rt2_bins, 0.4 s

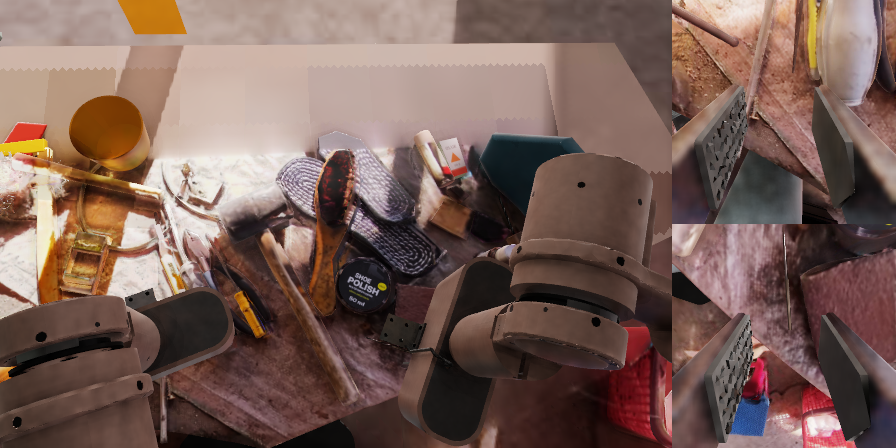R 320 -237 83, -1 -1 -100, 90 -43 -1, 34. L 333 46 85, -2 10 -99, 33 -94 -10, 34. Camera 322 -100 651, 26 -8 -96, -6 -100 7

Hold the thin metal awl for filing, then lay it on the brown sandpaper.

0 128 130 126 130 128 131 156 126 127 124 128 127 126 155
